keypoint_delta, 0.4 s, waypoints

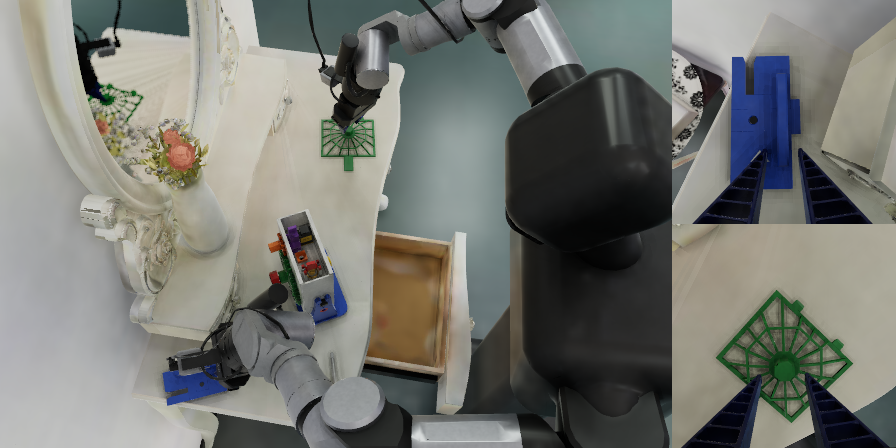R 33 1065 884, -20 96 20, 70 0 71, 45. L -241 1089 297, -54 84 4, -24 -19 95, 33. Camera 1124, 0 87 49, 100 0 0

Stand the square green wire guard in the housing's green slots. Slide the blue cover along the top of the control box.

R499513502505501504499500497 L500500500502501498500500506
